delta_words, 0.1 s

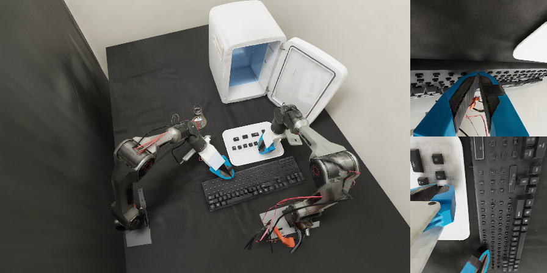R 249 931 440, 0 100 -2, 19 -2 -98, 13. L 94 924 310, 56 73 -38, 73 -22 65, 0. Camera 955, -1 88 48, 100 2 0

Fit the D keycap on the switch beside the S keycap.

R left 1 up 11 tipaway 1 close 4 L left 4 down 22 near 1 tipleft 2
